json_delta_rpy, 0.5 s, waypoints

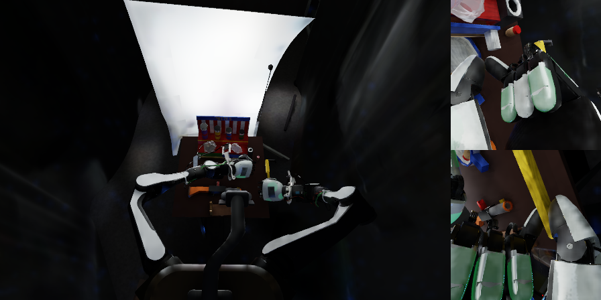R 341 -240 60, -12 3 -99, -5 -100 -3, 10, tips 47 89 64, 47 55 69, 21 76 6, 35 74 -11, 48 72 -25. L 502 -105 58, 47 -3 -88, -8 -100 0, 1, tips 31 -84 69, 31 -55 71, 20 -73 13, 36 -71 1, 49 -73 -16. Camera -101 -20 1123, 54 0 -84, 0 -100 1

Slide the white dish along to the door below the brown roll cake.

{"right": {"position": {"x": 1.5, "y": -53.3, "z": 0.4}, "rotation": {"roll": -1.0, "pitch": 0.0, "yaw": -0.5}, "grip": 0.00, "thumb": {"thumb_x": 0.2, "thumb_y": 0.1, "thumb_z": -0.1}, "index": {"index_x": 0.0, "index_y": -0.1, "index_z": 0.0}}, "left": {"position": {"x": -38.2, "y": 0.2, "z": 4.3}, "rotation": {"roll": 0.6, "pitch": 4.7, "yaw": 13.2}, "grip": 0.24, "thumb": {"thumb_x": -0.1, "thumb_y": -5.7, "thumb_z": 2.0}, "index": {"index_x": 0.5, "index_y": 5.2, "index_z": 2.1}}}
